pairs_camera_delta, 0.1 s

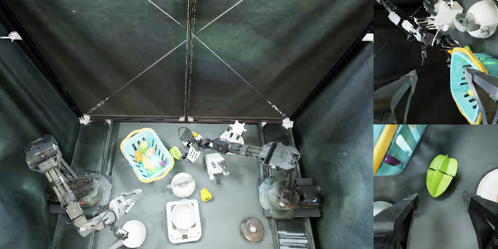R -16 146 1250, -65 24 72, 40 -69 60, 60. L -195 282 962, 77 -34 54, -28 57 77, 67. Camera 1247, 2 -45 -89

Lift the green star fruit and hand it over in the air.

R: position x=+2 y=-1 z=+4 rotation rx=-0.6 ry=+0.2 rz=+1.6 grip=+2 | L: position x=+0 y=+0 z=+0 grip=+1
